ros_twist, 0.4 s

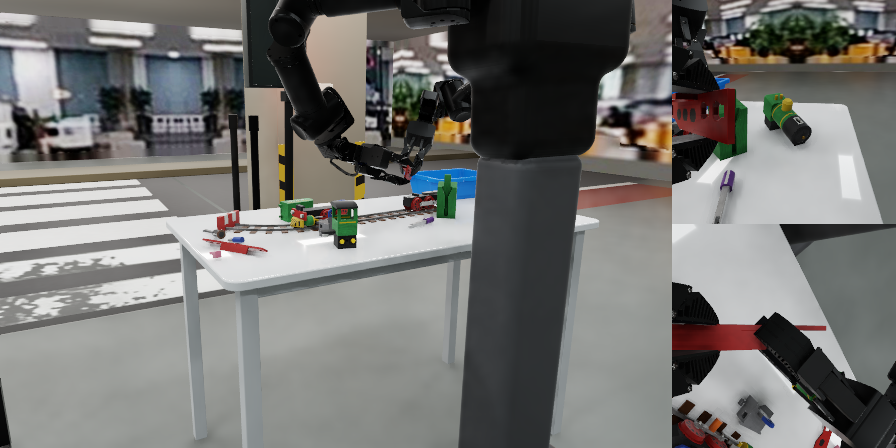R 422 -22 169, -38 59 -71, 67 70 23, 22. L 370 18 166, 5 -95 -32, -2 32 -95, 34. Camera -729 828 344, 86 -46 -23, -47 -88 0

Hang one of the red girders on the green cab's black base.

right_twist: {linear: {x: -0.001, y: -0.001, z: -0.002}, angular: {x: 0.00, y: 0.00, z: 0.00}}
right_gripper: {position: 0.000}
left_twist: {linear: {x: 0.001, y: 0.000, z: 0.001}, angular: {x: 0.00, y: 0.00, z: 0.00}}
left_gripper: {position: 0.047}
